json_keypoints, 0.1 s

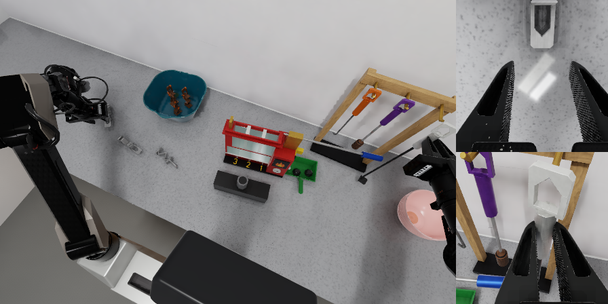R 503 -301 321, 95 22 -22, 23 -97 0, 16. L 323 611 71, 20 15 -97, 59 -81 0, 42. Camera 128 4 727, 38 18 -91, 42 -91 0
{"right": {"points": [389.2, -327.2, 346.4, 499.3, -283.2, 320.6, 507.4, -318.0, 320.5]}, "left": {"points": [298.8, 593.5, 186.9, 341.2, 586.1, 70.6, 304.6, 636.3, 70.7]}}

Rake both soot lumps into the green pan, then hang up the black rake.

{"right": {"points": [402.4, -328.2, 344.9, 513.2, -289.1, 318.5, 518.2, -308.4, 318.5]}, "left": {"points": [301.1, 594.5, 173.5, 341.7, 589.8, 57.3, 308.9, 634.8, 57.3]}}
